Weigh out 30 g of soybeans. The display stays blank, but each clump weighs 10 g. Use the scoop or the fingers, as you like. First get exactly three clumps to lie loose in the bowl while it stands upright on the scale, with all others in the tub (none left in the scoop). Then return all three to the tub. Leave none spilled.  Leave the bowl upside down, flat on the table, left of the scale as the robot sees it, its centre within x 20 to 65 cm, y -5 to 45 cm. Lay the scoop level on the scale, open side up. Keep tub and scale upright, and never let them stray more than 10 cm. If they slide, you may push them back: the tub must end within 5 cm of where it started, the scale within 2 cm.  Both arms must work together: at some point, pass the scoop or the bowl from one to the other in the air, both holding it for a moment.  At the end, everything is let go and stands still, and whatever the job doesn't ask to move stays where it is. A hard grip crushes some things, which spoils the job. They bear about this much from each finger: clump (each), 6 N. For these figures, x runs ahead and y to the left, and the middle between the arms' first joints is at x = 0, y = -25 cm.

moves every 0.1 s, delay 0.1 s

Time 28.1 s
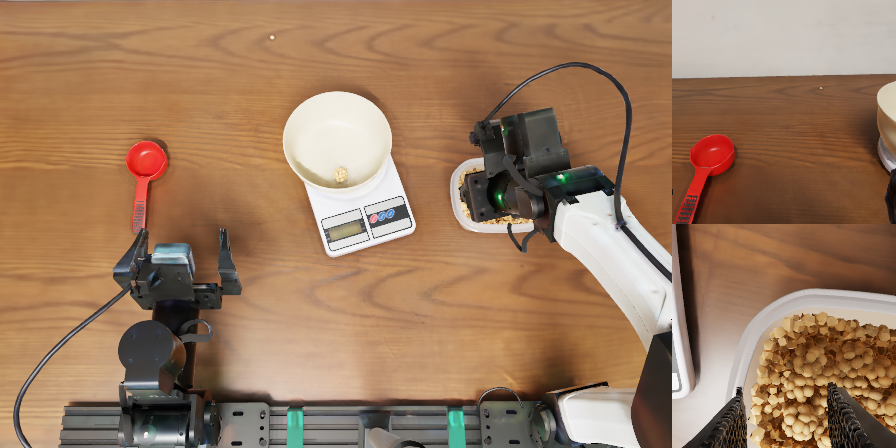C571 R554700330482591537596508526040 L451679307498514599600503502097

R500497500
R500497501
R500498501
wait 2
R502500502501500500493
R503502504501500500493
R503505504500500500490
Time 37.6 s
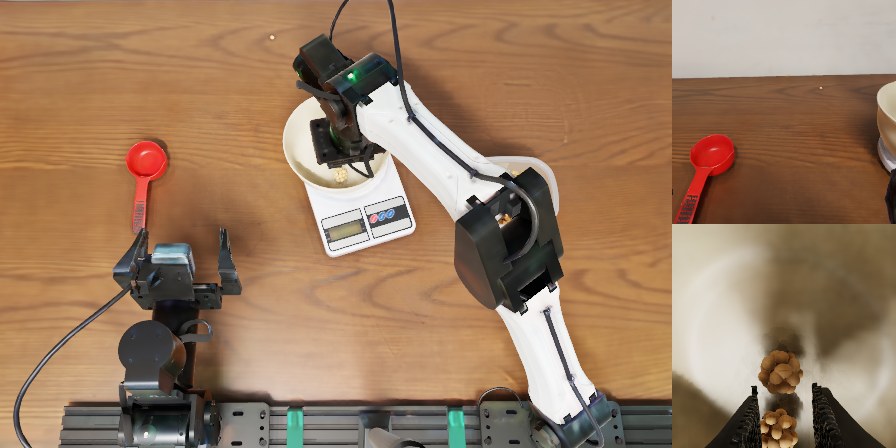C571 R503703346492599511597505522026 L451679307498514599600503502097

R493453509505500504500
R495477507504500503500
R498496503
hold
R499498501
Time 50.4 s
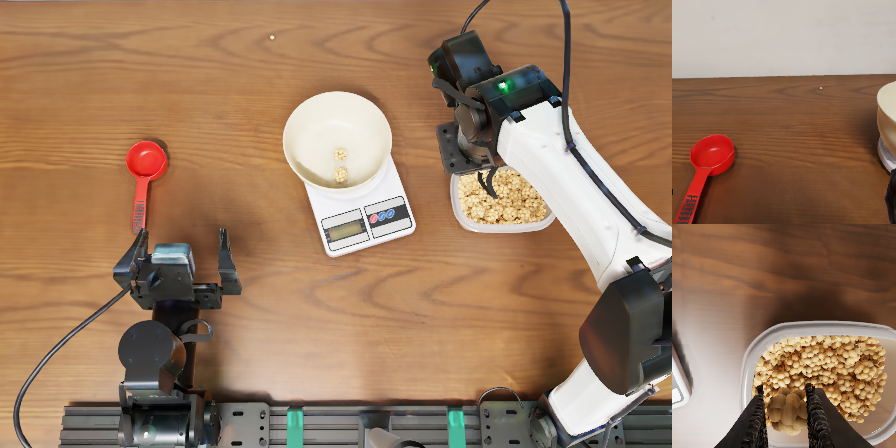C571 R550685338517596524597480513021 L451679307498514599600503502097

R455509515497504512500
R465511510496503510500
R466512510495503509500
R463512511495503509500
R455512515496503511500
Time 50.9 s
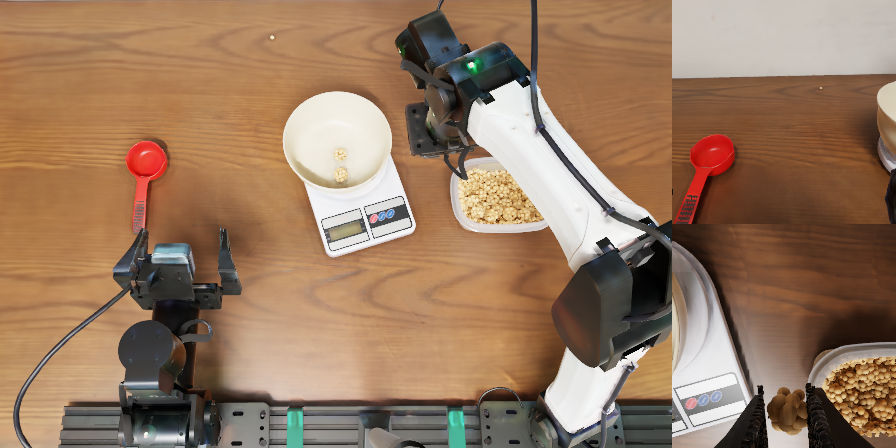C571 R537683343507597525599490509021 L451679307498514599600503502097

R464514509496502509500
R465515509496503508500
R463515512496503509500
R456516515496503510500
R466519509495502507500
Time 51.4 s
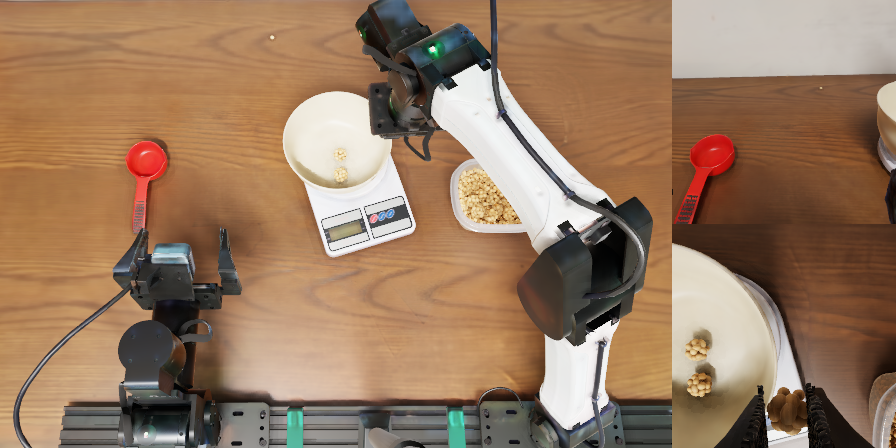C571 R522681349498596527600501507021 L451679307498514599600503502097

R466521508494502507500
R463521511495503508500
R457522515496503509500
R467524508495502507500
R475537504494501505500
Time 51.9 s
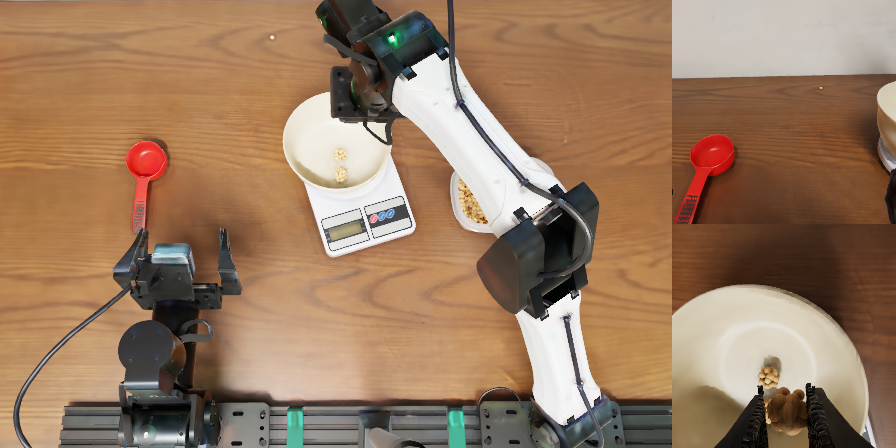C571 R508683355489595528599510504021 L451679307498514599600503502097

R481547504495501504500
R484550504495501504500
R492563496491500500500
R497569493491500499500
R499564492491499498500
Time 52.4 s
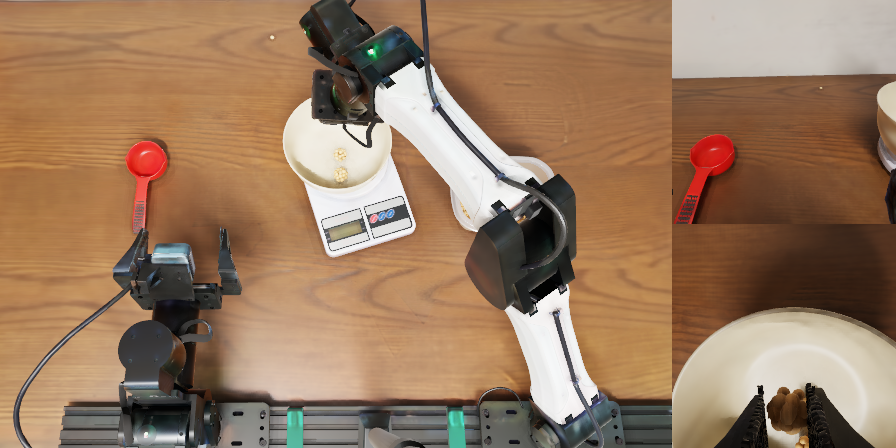C571 R501691359483594531599517502021 L451679307498514599600503502097

R501556489491499498500
R500542492493499499500 L493504505493501500460
R500536492493499499500 L485509509486501500460
R500531492493499499500 L482509513480503500468
R500530492494499499500 L486503514481507500486
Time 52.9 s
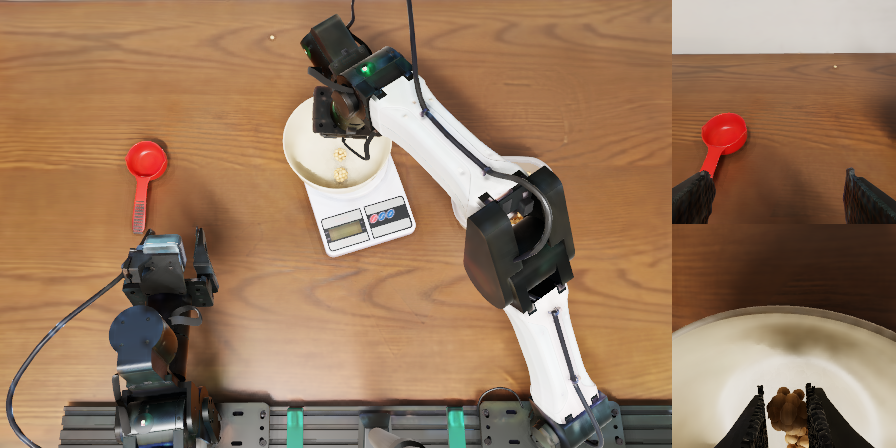C571 R502700358484594529599516501021 L446683308494527596600502506054

R499530492494499499500 L487499516482509501493
R500529492493499499500 L487500517482510501500
R500526493494499499506 L485502517482509501500
R500526493494499499506 L483502517482508502500
R500510493494499499500 L481503517482508502500
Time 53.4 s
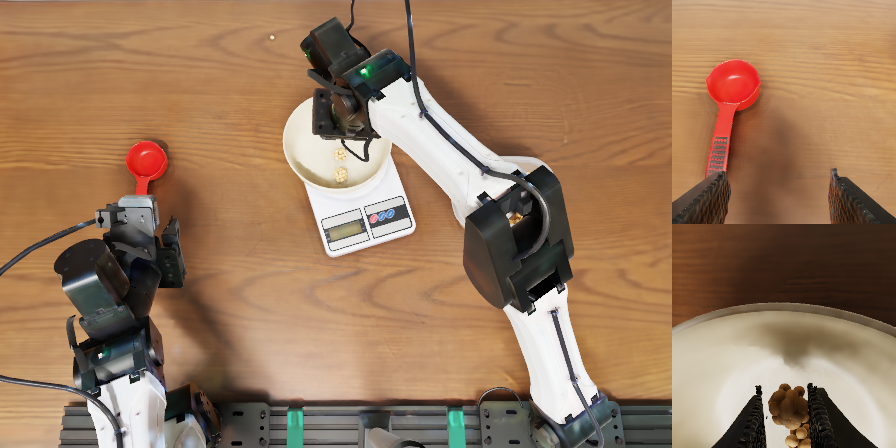C571 R502702358484595528599516501024 L438689313499558581600500501044

R500490495495499499500 L479501518482507503500
R502467498497499500513 L479501517484506503500
R502450504501499501512 L479502516485505503500
R503454506502499501506 L480501513488504504500
R516470502499500499500 L479503513488503504500
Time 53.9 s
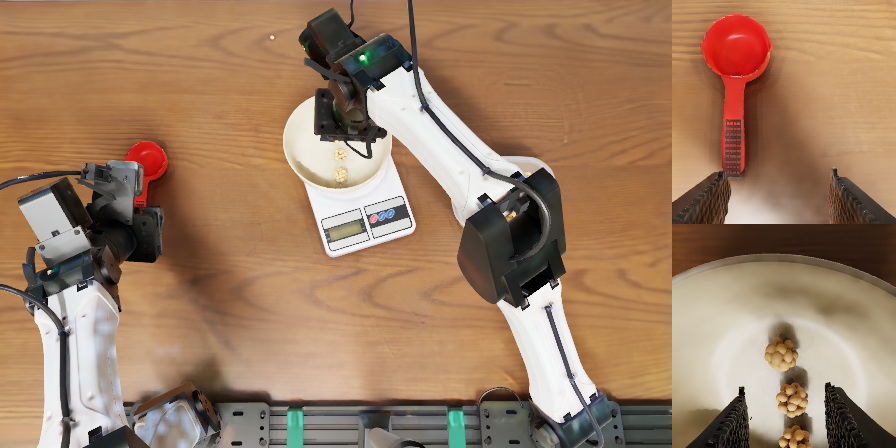C571 R503695354487597520599513501038 L431693319505579561600498494044

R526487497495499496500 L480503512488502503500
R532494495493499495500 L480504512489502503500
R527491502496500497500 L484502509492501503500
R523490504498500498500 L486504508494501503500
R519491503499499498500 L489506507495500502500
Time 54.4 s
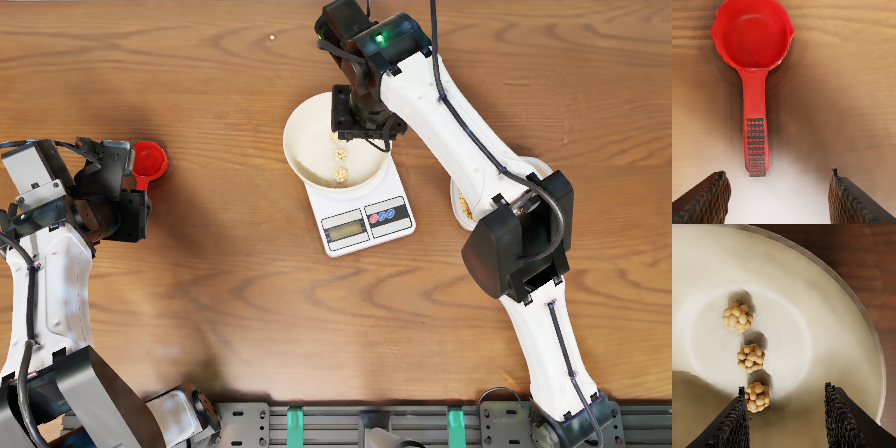C571 R511692350494599511600506500038 L425696322506588547600498491044

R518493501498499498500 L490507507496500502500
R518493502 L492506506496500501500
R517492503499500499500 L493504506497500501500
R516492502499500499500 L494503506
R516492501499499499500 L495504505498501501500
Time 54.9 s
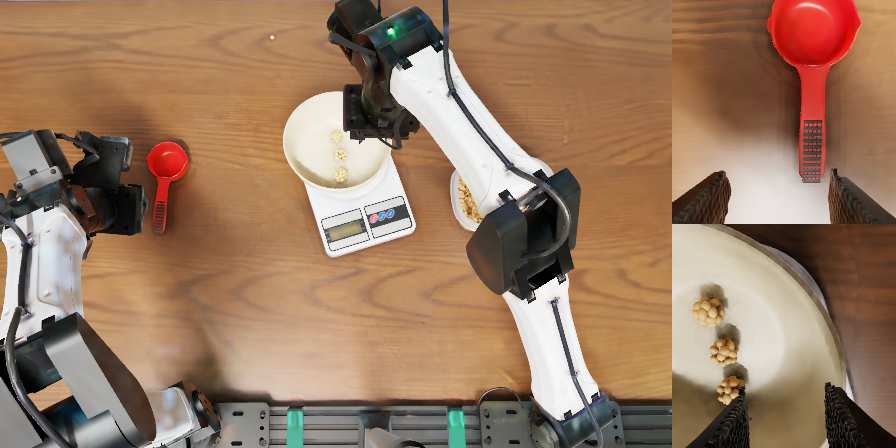C571 R516692349497600506600503500038 L423699324505591542600498492044

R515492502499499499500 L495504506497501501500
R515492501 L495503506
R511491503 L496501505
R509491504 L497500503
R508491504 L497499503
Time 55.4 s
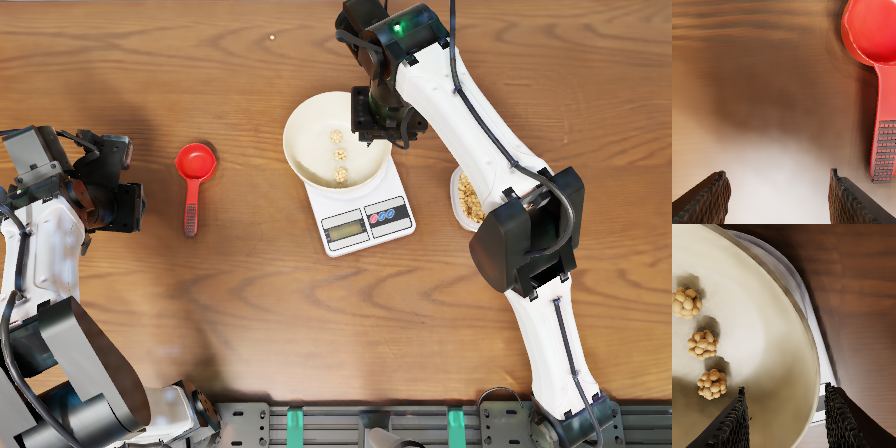C571 R518692348498600504600502501038 L422701325505592539600499491044

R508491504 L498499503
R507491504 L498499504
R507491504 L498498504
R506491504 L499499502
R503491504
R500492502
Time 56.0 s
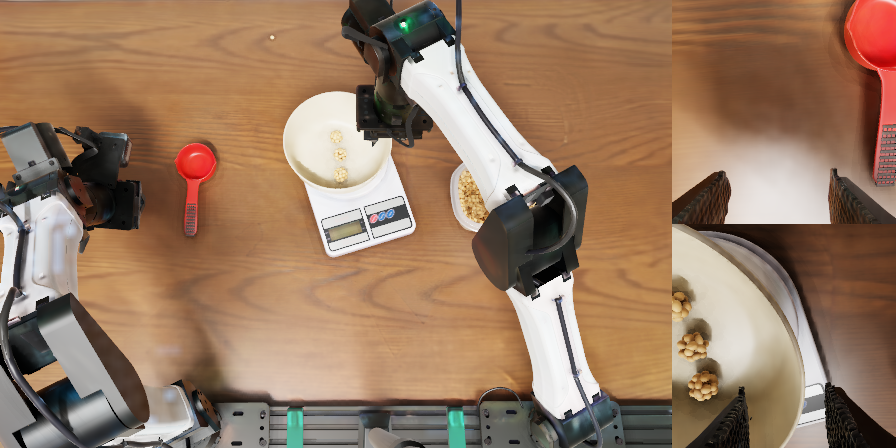C571 R520692348499600503600501500038 L421700326504592539600499491044

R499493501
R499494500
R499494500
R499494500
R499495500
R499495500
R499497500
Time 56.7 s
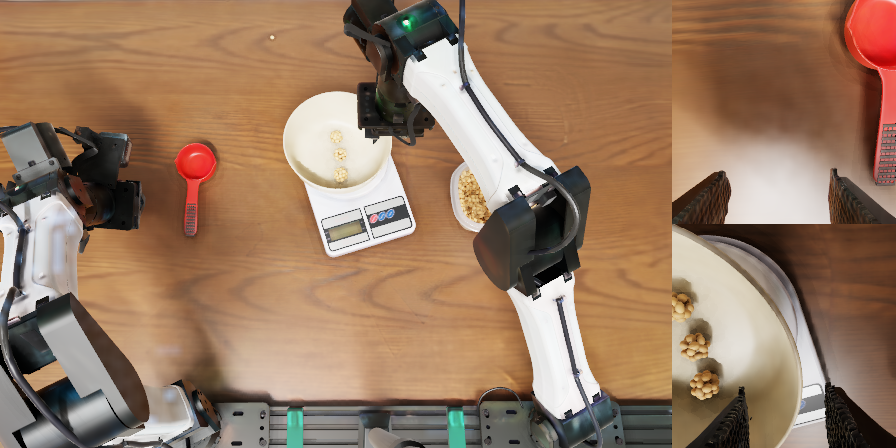C571 R521690349498600504600502501038 L421700326504592539600499491044

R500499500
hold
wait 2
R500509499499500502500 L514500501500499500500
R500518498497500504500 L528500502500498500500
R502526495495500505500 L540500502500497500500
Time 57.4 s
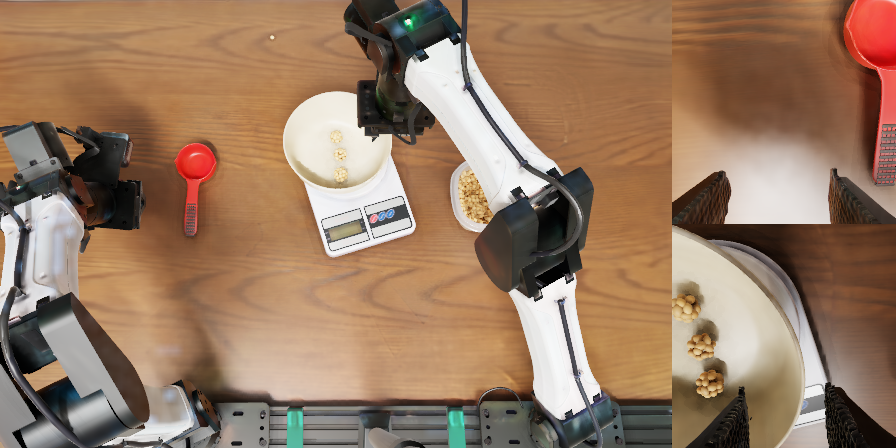C571 R520690349496600506600504501038 L423700326504592539600500490044

R505531493493500505500 L544500500500494499500
R506530493493500505500 L542499497501492500500
R504527492493500505500 L540499497501491500500
R503520493495499504500 L525500495501492500500
R502514493496499503500 L511500495501493499500
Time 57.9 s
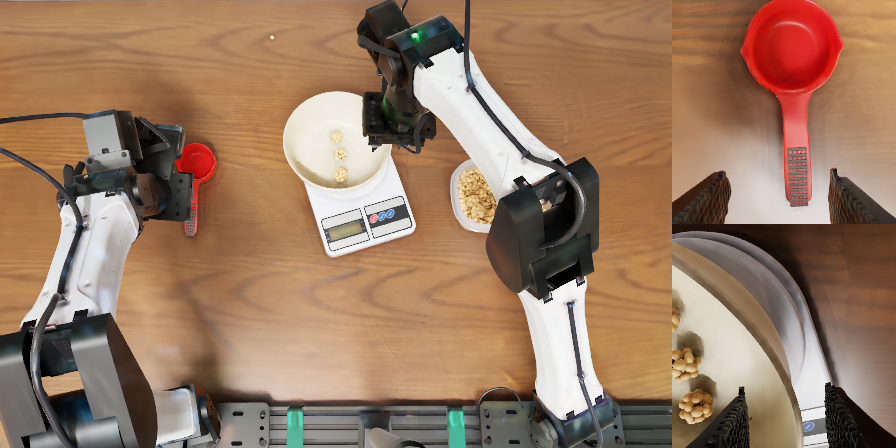C571 R521699349490599501599510500038 L441700329504592538600500490044

R502509494497499502500 L501500493501494500500
R502506495 L501500493501496500500
R503506496 L501500493501497500500
R503507496 L502500494
R504507496 L502500496
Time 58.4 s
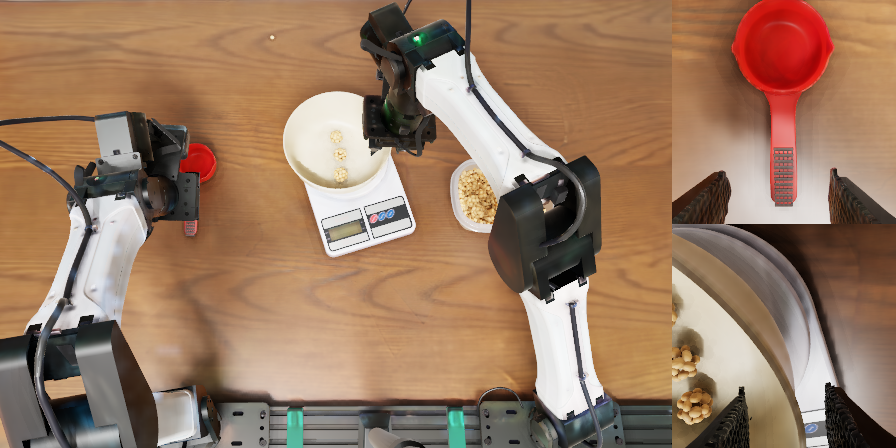C571 R520701348487599499599513500038 L442700328503592539600499495044

R503506497 L502500498
R502503499
hold
R500501499500500500463
R500501499500500500463
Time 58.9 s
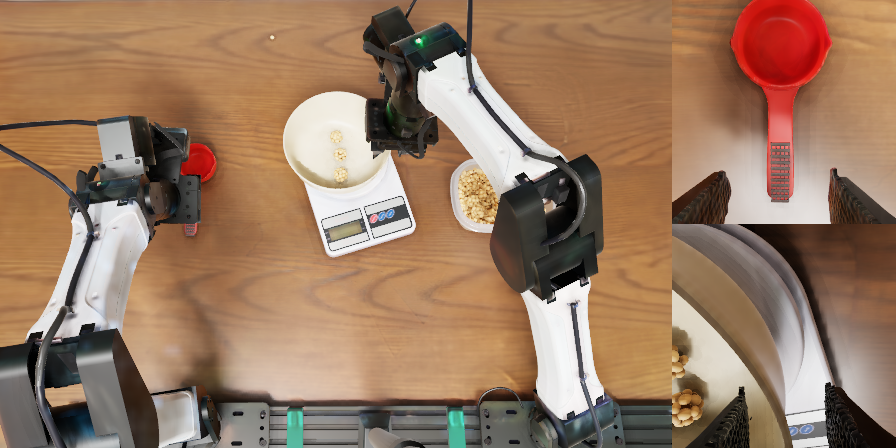C571 R521702347487599498599513500027 L442700327502592539600499497044

R500500499500500500485
R503505498499500497500
R502494499501500499500
R500485501503500500500
R499476502506500502497
